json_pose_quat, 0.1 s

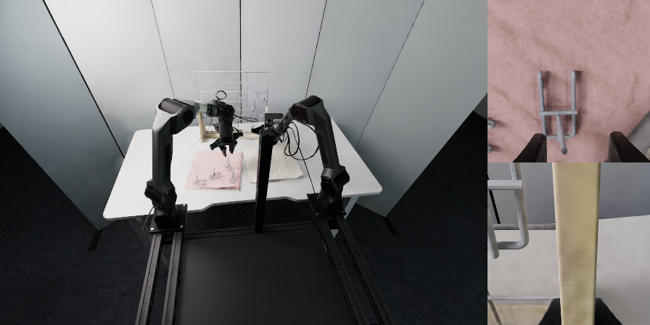R 474 -148 88, 91 -11 -41, -11 -99 1, 11. L 291 69 94, 3 -1 -100, 48 -87 2, 30. Camera -487 81 780, 71 -8 -70, -11 -99 0
{"right": {"position": [0.474, -0.148, 0.088], "rotation": [0.034, 0.838, -0.047, 0.543], "gripper": 0.011}, "left": {"position": [0.291, 0.069, 0.094], "rotation": [0.010, 0.968, 0.250, 0.013], "gripper": 0.030}}

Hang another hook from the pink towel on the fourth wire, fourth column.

{"right": {"position": [0.474, -0.146, 0.089], "rotation": [0.032, 0.838, -0.047, 0.543], "gripper": 0.000}, "left": {"position": [0.281, 0.064, 0.092], "rotation": [-0.053, 0.964, 0.262, 0.010]}}
